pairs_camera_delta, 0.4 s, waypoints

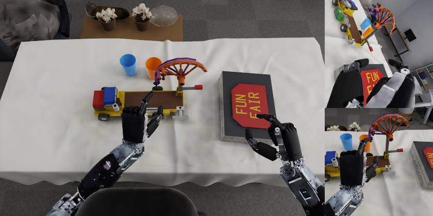R 256 45 608, -60 -61 52, 38 -79 -48, 43, tips 28 9 145, 17 73 142, 2 26 75, -14 30 76, -32 34 79. L -20 -19 648, 51 -79 33, -35 -54 -76, 66, tips -16 5 143, -6 92 137, 6 33 70, 22 35 69, 39 39 69. Camera 772, 0 -42 -91

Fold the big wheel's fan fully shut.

R: grip=+7 thumb thumb_x=+0 thumb_y=+0 thumb_z=+0 index index_x=+0 index_y=-1 index_z=+0 middle middle_x=+0 middle_y=+0 middle_z=+0 | L: position x=+10 y=-4 z=-4 rotation rx=+5.7 ry=-15.5 rz=+7.7 grip=+18 thumb thumb_x=+0 thumb_y=-5 thumb_z=+0 index index_x=+0 index_y=+4 index_z=-1
